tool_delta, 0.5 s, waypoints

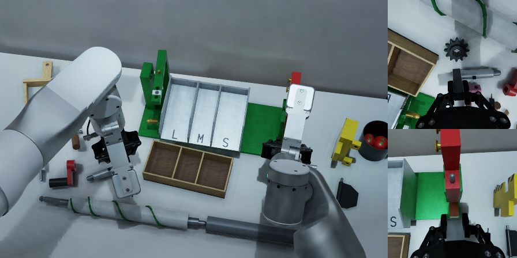R 174 947 499, 16 71 69, 98 -4 -18, 24. L -142 994 494, 4 100 0, -94 4 -34, 14. Camera 1043, 0 87 49, 100 0 0

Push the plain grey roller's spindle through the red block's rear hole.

R489507492510499487517 L499501480502501497486
